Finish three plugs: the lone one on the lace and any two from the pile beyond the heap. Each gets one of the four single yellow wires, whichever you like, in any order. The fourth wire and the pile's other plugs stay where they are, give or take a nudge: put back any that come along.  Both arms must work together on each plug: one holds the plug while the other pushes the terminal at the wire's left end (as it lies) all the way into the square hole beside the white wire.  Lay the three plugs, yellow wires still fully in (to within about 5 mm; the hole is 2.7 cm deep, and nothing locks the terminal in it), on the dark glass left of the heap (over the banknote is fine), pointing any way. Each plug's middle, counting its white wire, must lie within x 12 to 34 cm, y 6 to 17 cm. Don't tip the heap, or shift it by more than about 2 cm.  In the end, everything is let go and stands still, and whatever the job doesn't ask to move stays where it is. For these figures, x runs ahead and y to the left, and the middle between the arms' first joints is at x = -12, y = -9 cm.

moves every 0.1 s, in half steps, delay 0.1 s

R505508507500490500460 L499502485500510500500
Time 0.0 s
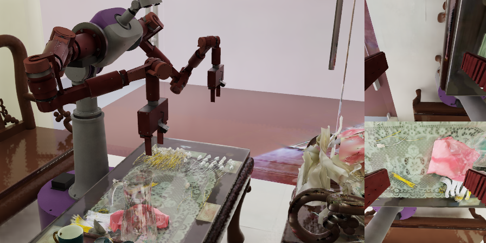C520 R475654605501600503465503406092e403588551 L543665796502600501467501406092e501646850

R509518514498482501460 L502498465497522499500
R518532527498466501460 L501502438497540499500e535472498
R525544536500452500460 L502504416497554499500e548464491
R533556546499442498469 L501504402499566498500
R538564552497434499485e564526524 L500506387499572498500
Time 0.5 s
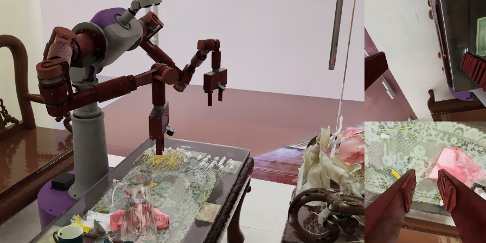C520 R482663612501600503501503400017e411593554 L542668780501600502432502427092e508642846

R537566557498432501494e568526529 L500508379497574499500
R539564556497432499500 L500506381497576499500e550466438
R539566556497430499500 L498506382497576499500e549462434
R539566556498430501500 L500504381497574499500
R541566555498432501500 L498504380497576499500
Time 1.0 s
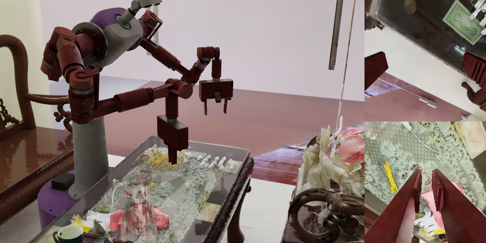C520 R493680626500600502562501421012e427601563 L540673751500600502401500490092e519635828

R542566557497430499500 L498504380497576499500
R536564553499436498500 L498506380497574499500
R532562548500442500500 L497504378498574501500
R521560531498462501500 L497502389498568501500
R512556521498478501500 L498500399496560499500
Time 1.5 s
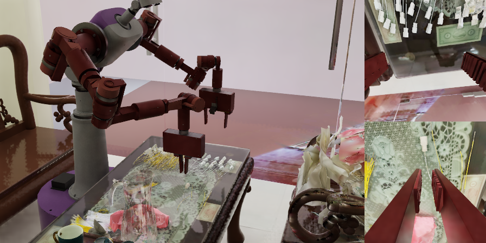C520 R502697639500600501593500464012e438609573 L539677722499600502417498556092e525627808

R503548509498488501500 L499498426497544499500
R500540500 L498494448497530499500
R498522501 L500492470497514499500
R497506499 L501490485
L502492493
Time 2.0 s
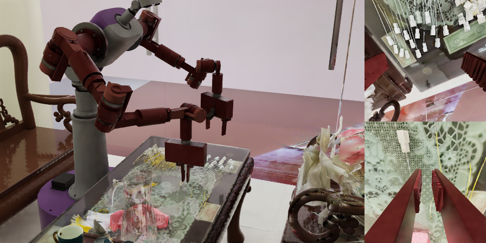C520 R503705640500600501595501469012e440613576 L538678711500600502433499574092e526623797

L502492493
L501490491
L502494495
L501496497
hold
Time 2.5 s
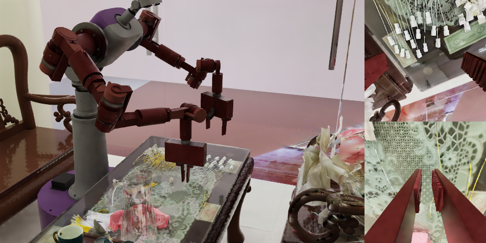C520 R503705640500600501595500469012e440613576 L538678711500600501433499574092e526623797

hold
R490496508
R478492516
R461492527500502500500
R448492538
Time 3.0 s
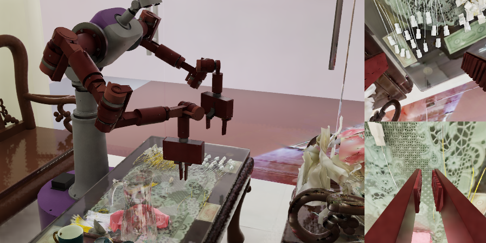C520 R499703644500600501595500469012e439613576 L538678711500600501433499574092e526623797

R443500542500502500500
R443506542
R456508531500502500500
R469508521
R484506510
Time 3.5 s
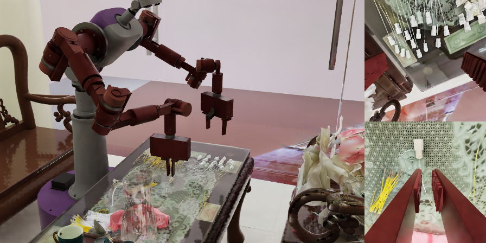C520 R486705652500600500594500466012e438615576 L538678711500600501433499574092e526623797

R495502504
hold
hold
R500520500500498500500
R498538501500494500500
R496548501500492500500
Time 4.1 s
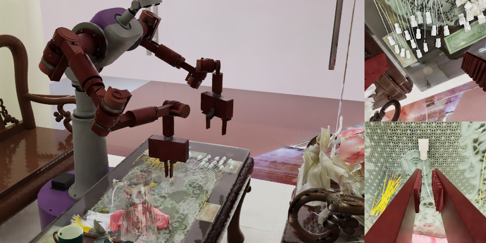C520 R486709653500600500595500468012e437617577 L538678711500600501433499574092e526623797

R495552504500492500500
R497538503
R498524501
R500512500
hold
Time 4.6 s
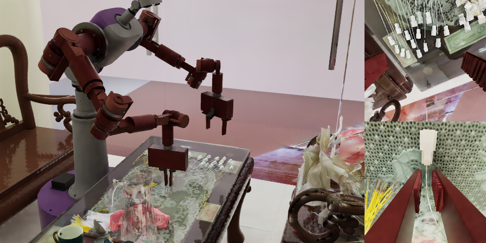C520 R485716653500600500596500471012e436620578 L538678711500600501433499574092e526623797

hold
hold
R500500500500500500495 L497500497495500498460
R500498500500500500495 L494502496492500494460
R495500498 L489502493485502488462
R496496499 L486502490481502483477
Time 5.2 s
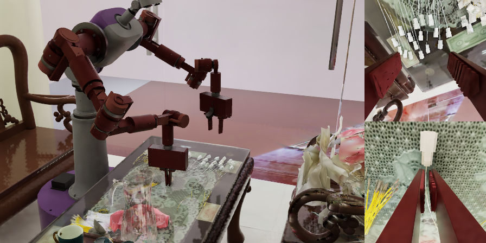C520 R485716653500600500596500471004e436620579 L537677709505600494434508574043e525625801

R500498500500498500496 L481504488476502479490
L476504485470502475500
R500484500 L472506487467502473500
R500468500 L471506485465502472500
R506446506501504502500 L471506483464502470500
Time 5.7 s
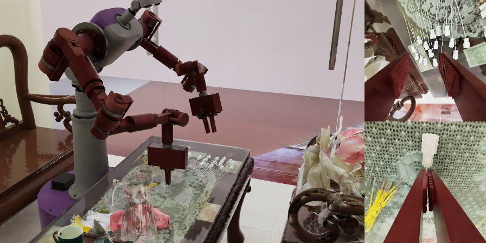C520 R484713654500600500596500473001e438619579 L532677704528590466441544568034e519635816

R512432511501508502500 L469506484466504470500
R529428528502516506500 L469506484467504472500
R541430545503522509500 L469506485465502472500
R556436563505530515500 L467506486464502470500e420556562
R564440573506536517500 L467506486466504470500e414554558
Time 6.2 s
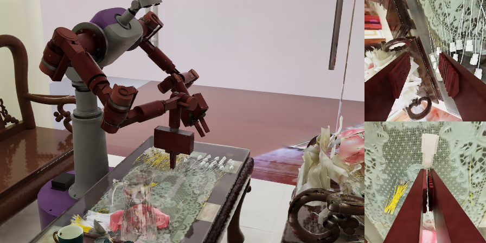C520 R493696662492600503589509456001e447615585 L525677699549563439460578548034e505647832

R569440580506538517500 L467508486467504473500
R569440580506538517500 L470508487470502475500
R562446572506534517500 L475506490475502477500
R554452563505530515500 L478504491478502480500
R540464547503522509500 L483504493485502486500
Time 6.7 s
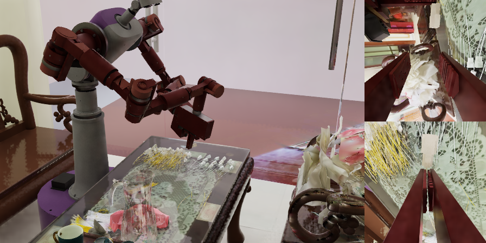C520 R509682680479597513567524430001e461614603 L518677695558531425480595524034e489655842

R527474535503514508500 L488504496490502491500
R512488517501508504500 L495502498496500495500
R504496505
hold
hold
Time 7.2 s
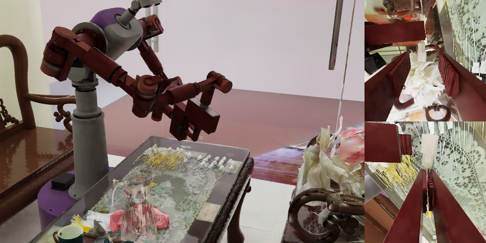C520 R513679685477596516562527426001e465612610 L516677695559526423484597520034e487656843

hold
L507498491500506500500
L514498485500512500500
L519498481502508499500
L519502481502504499500
L514504480
L513506483
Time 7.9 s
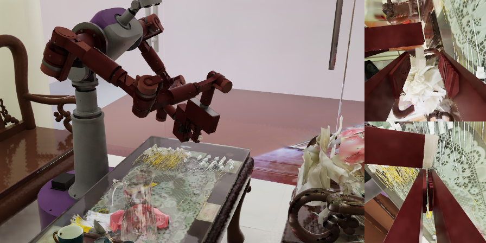C520 R513679685477596516562527426001e465612610 L519679690554527420485596523034e490655842

L507502489
hold
L500498500500500500466
L500500500500500500466
L500500500500500500487
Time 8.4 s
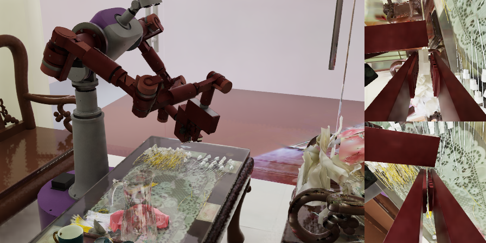C520 R513679685477596515562526426001e465613610 L520679689554527420485596522012e491655840

L500500500500500500489
L500500500500500500489
L500500500500500500489
hold
hold
R500500500500500500514
R500500500500500500513
R500500500500500500505
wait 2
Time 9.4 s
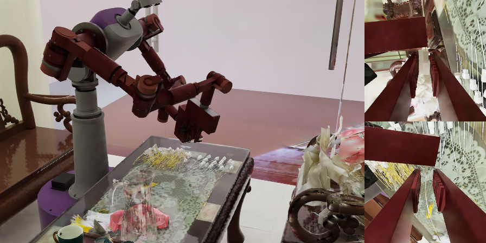C520 R513679685477596516562527426014e465612610 L520679689554527420485596523012e491655840

hold
R504484499
R507470495
R509466484499494498500
R509470471499488496500
R501506444499474490500
R494542424497460486500
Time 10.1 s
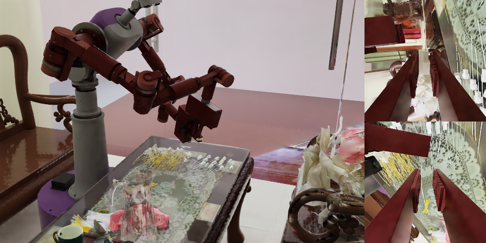C520 R515672679480597513571524433014e464609605 L520679689554527420485596523012e491655840

R487562409497454484500
R486566407496452482500
R485570404496454482500
R485570405496454482500
R487570415497458484500
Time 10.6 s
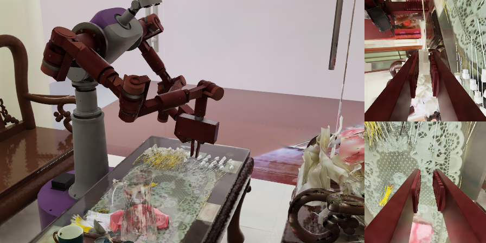C520 R511690655493600503595508471014e454610589 L520679689554527420485596523012e491655840

R488568426497464486500
R491564450497476491500
R494560470498488494500
R498550488499494498500
R497542497
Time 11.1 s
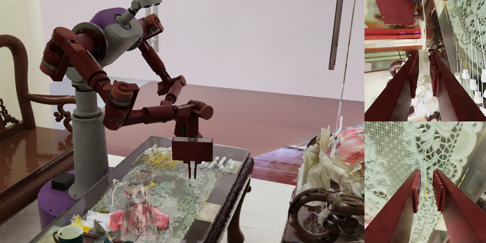C520 R510706643500600501600500490014e445613581 L520679689554527420485596523012e491655840

R497522499
R498506501
hold
hold
R502514506500498500500
R502526512500496500500
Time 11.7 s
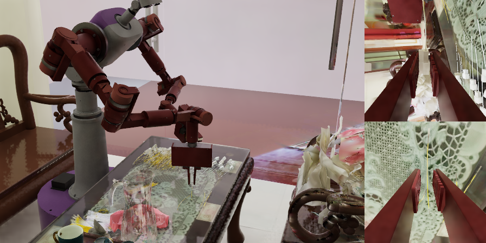C520 R510710643500600500600500490014e444615582 L520679689554527420485596523012e491655840

R503530514
R502530512500496500500
R501524508
R499520504
R499510503
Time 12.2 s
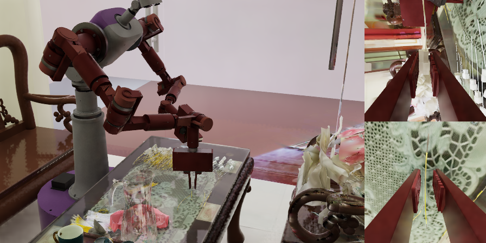C520 R510716645500600500600500493014e445618585 L520679689554527420485596523012e491655840

hold
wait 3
R500502500
R500502500500500500493
R500502500500500500493
R497500497
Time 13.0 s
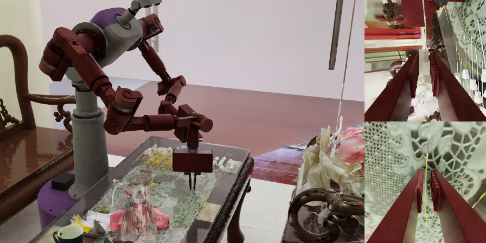C520 R510716646500600500600500493006e445618585 L520679689554527420485596523012e491655840

R497498499
hold
hold
hold
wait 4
R500500500500500500496
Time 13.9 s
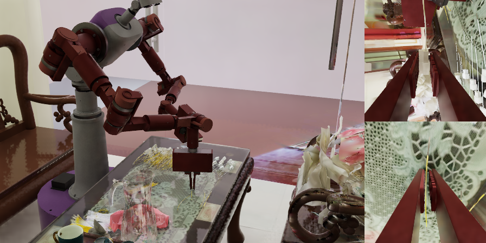C520 R510716646500600501600500493005e445619585 L520679689554527420485596523012e491655840

hold
hold
hold
hold
R500482500
R500464500
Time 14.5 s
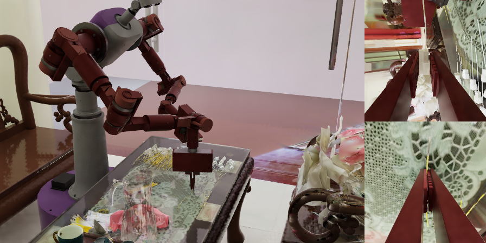C520 R510716646500600500600500494000e446617584 L520679689554527420485596523012e491655840

R500438500
R500416500
R499406504501506502500
R498404511502512506500
R492410532503528514500
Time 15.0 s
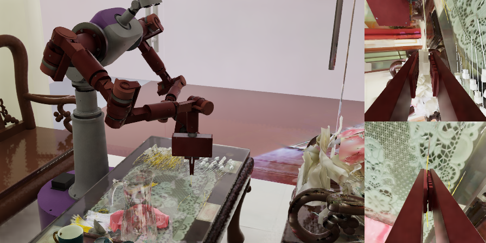C520 R509695647498600501599502490000e449611583 L520679689554527420485596523012e491655840

R488418549501544521500
R484426563502552525500
R482430568503556527500
R481432571504558528500
R481432572504558528500
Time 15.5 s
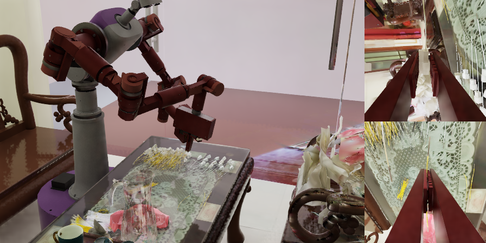C520 R504675662477597510579525443000e457608591 L520679689554527420485596523012e491655840

R485454560502544523500
R488476549502532516500
R491512539501520510500
R494538532501508504500
R502536523
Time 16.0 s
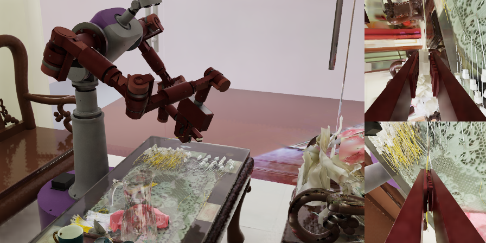C520 R502672674468593519557535425000e461610599 L520679689554527420485596523012e491655840

R509526518
R517512517
R521502518
R512500511
R503500503
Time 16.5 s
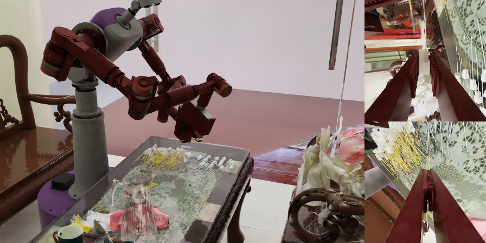C520 R505676679467593519556535425000e462612604 L520679689554527420485596523012e491655840

hold
hold
R508502506
R514504510
R509502507
hold
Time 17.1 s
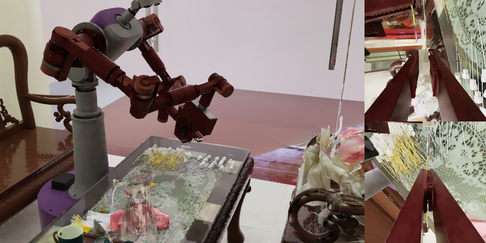C520 R507676680467593519556535425000e463612605 L520679689554527420485596523012e491655840

hold
hold
R489504498
R479506495
R491504499
R508502504
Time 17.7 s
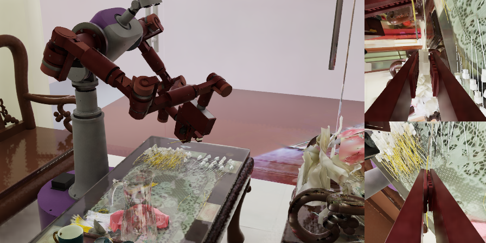C520 R505677679468593519557535425000e463612605 L520679689554527420485596523012e491655840

R511498507
R509498507
R506500504
hold
hold
